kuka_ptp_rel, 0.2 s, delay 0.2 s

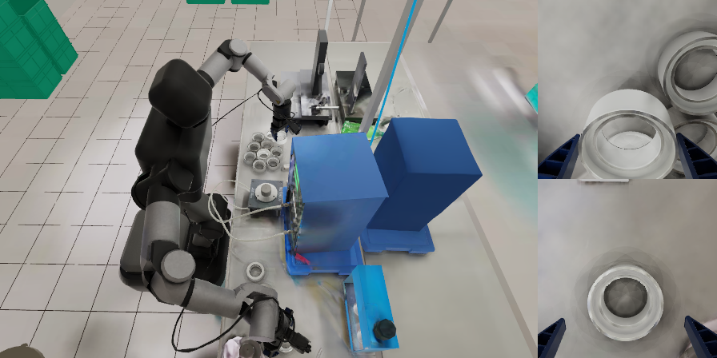R joints -39 -93 57 -75 83 -49 114, 367 -583 74, 24 -14 -96, -50 -87 0, 89. L joints -77 83 -89 -98 -86 -64 -77, 365 350 79, 0 0 -100, -70 -71 0, 70. Camera 320 -664 1143, -1 57 -82, 100 2 0

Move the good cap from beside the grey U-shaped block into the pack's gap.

R: GRIP(89.7)
L: PTP_REL {A1 1.28, A2 -1.42, A3 -0.60, A4 1.38, A5 -0.82, A6 1.64, A7 0.01}
L: GRIP(28.9)
